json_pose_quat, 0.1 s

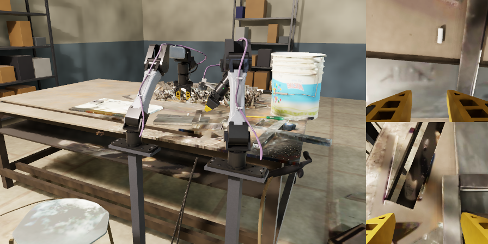R 318 27 120, -21 56 -80, 94 34 -1, 65. L 469 230 114, 12 6 -99, 35 -94 -1, 32. Camera -888 -466 454, 85 44 -30, 46 -89 0
{"right": {"position": [0.318, 0.027, 0.120], "rotation": [0.263, -0.546, -0.775, -0.179], "gripper": 0.065}, "left": {"position": [0.469, 0.230, 0.114], "rotation": [0.017, -0.982, -0.177, -0.066], "gripper": 0.032}}

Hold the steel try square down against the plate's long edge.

{"right": {"position": [0.323, 0.029, 0.124], "rotation": [0.256, -0.540, -0.779, -0.191], "gripper": 0.066}, "left": {"position": [0.467, 0.229, 0.116], "rotation": [0.012, -0.981, -0.182, -0.063]}}
